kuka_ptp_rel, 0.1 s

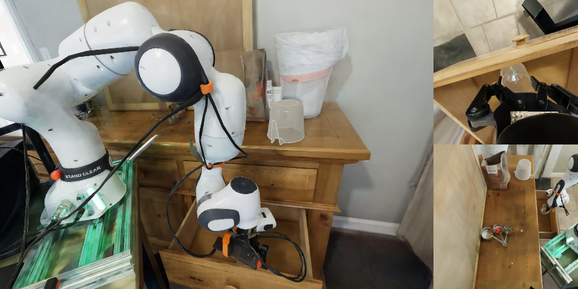R joints -31 70 1 -119 -19 190 -50, 397 -166 -344, 3 8 -100, -62 78 4, 75. Camera 207 -601 352, 25 85 -46, 94 -33 -10

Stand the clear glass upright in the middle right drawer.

PTP_REL {A1 0.30, A2 0.73, A3 -0.17, A4 0.67, A5 0.14, A6 0.20, A7 0.11}
GRIP(35.5)
